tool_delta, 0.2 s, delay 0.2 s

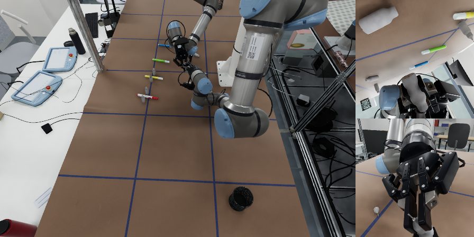R 53 890 1020, 26 48 -83, -95 0 -30, 20. L 63 847 1026, -27 26 93, -88 -44 -14, 15. Camera 1006, 0 82 57, 100 0 0

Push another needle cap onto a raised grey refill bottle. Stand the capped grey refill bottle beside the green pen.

R500500500500500500480 L504506500500500500485
